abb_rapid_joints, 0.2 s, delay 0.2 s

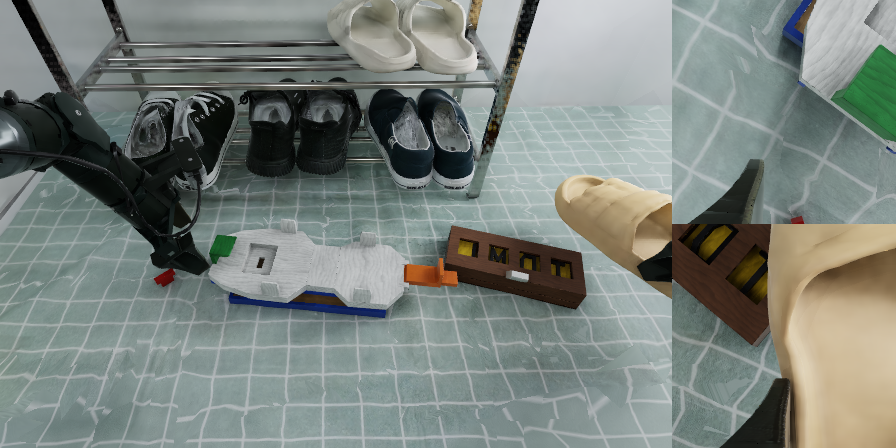R joints -29 89 -56 32 48 -71, 326 -390 122, 42 16 -89, 38 -93 1, 84. L joints 6 104 -74 -30 58 78, 387 238 93, 15 -34 -93, -89 -46 3, 94. Camera 2 35 527, 69 0 -72, -1 -100 0
T_ROB_R: MoveAbsJ [-28.9,89.1,-56.2,32.4,48.5,-71.2], vmax, fine, tool0;
T_ROB_R: g_MoveTo 83.6;
T_ROB_L: MoveAbsJ [6.4,104.3,-74.4,-30.2,58.4,78.2], vmax, fine, tool0;
T_ROB_L: g_MoveTo 93.9;

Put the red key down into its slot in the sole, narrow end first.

T_ROB_R: MoveAbsJ [-25.8,83.9,-54.0,33.1,55.4,-80.1], vmax, fine, tool0;
T_ROB_R: g_MoveTo 59.6;
T_ROB_L: MoveAbsJ [13.3,101.8,-66.4,-28.5,51.0,74.4], vmax, fine, tool0;
T_ROB_L: g_MoveTo 93.6;
